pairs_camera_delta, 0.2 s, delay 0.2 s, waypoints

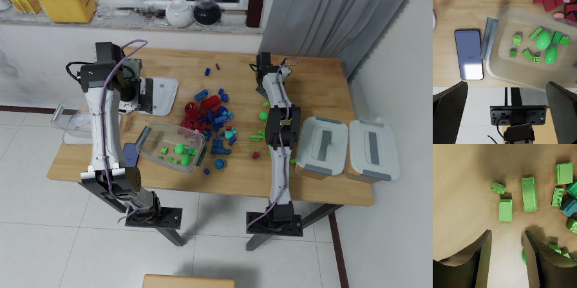R 241 -225 1105, 41 3 91, 66 67 -32, 35. L -263 -117 784, 4 1 100, 100 6 -4, 86. Camera 930, 0 -50 -87

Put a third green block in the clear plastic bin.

R: position x=-2 y=+0 z=-2 rotation rx=-0.1 ry=-0.3 rz=-0.4 grip=-1 | L: position x=+0 y=+0 z=+0 rotation rx=-0.2 ry=-0.1 rz=+0.1 grip=+1
